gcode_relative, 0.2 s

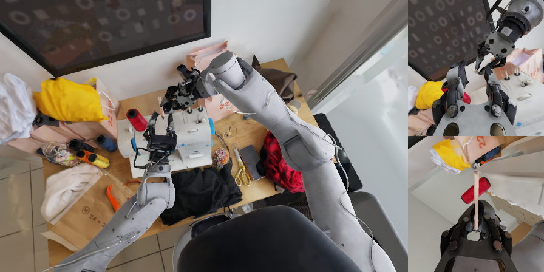R 559 59 381, 9 87 -48, -50 -38 -78, 7. L 508 65 414, 92 -34 21, -24 -89 -40, 37. Camera 213 23 1015, 30 -10 -95, -29 -96 0

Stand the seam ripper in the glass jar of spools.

T1 G91 G1 X-0.2 Y0.2 Z-0.4 A0.0 B0.0 C0.0 S0.0
T2 G91 G1 X0.5 Y0.3 Z0.2 A0.2 B-0.6 C0.0 S0.0
